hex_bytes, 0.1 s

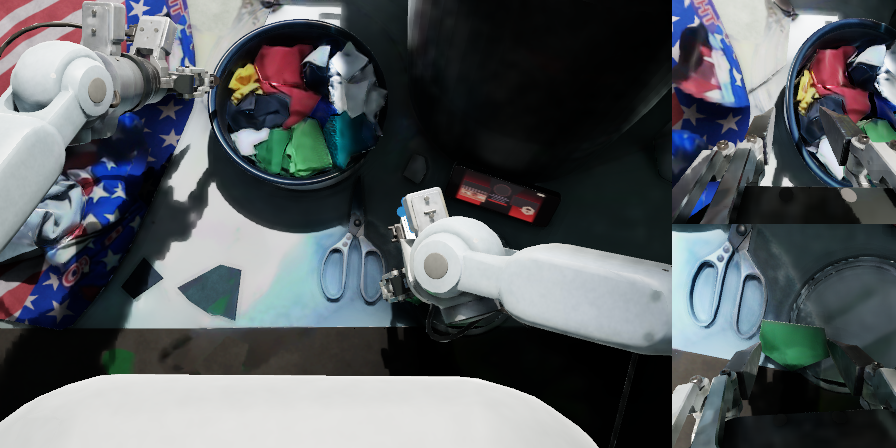R 109 1121 248, -5 99 14, 97 1 26, 63. L -185 1040 516, 34 83 44, 94 -28 -21, 42. Camera 1174, 0 96 29, 100 0 0

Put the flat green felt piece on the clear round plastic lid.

7FE82C8258148037F4C8B7F98118088008008009A3
